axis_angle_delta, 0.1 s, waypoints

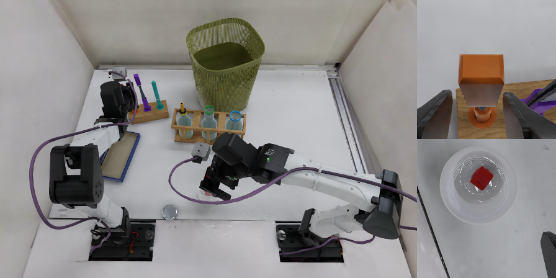R 131 -5 172, 17 59 -79, 96 -28 0, 89. L 471 328 152, 93 12 -36, 13 -99 1, 34. Camera -167 14 940, 50 1 -87, 0 -100 -1

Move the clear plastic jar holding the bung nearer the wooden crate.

right position: 0.1 0.2 -0.5; rotation: 0.99 0.07 -0.13 0.3; gripper: 9.0
left position: -4.8 -0.5 0.1; rotation: -0.78 0.62 0.06 0.6; gripper: 3.4
